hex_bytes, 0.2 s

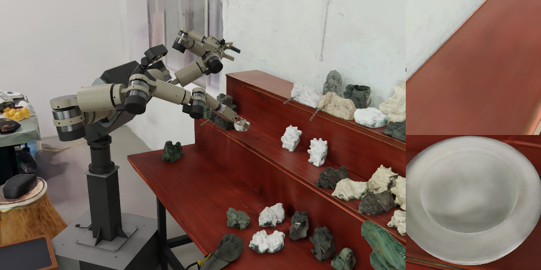R 179 622 1834, 63 61 48, 61 0 -79, 71. L 180 371 2230, 88 37 -30, -43 34 -84, 76. Camera 861, 0 34 94, 100 0 0

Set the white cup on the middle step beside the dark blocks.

7D67E496B8008008009B4800800800800800800000
